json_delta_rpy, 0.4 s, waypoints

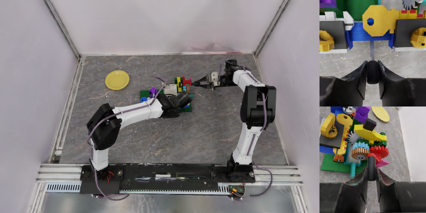R 426 -156 136, 7 97 -22, 86 6 50, 15. L 283 -19 88, 57 -1 -82, 5 -100 5, 20. Camera -160 0 962, 48 4 -88, 2 -100 -3

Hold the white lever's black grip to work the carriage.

{"right": {"position": {"x": 0.1, "y": 0.0, "z": 0.1}, "grip": 0.00}, "left": {"position": {"x": -10.4, "y": -13.8, "z": -16.7}, "rotation": {"roll": 2.2, "pitch": 2.7, "yaw": 0.6}, "grip": 0.00}}
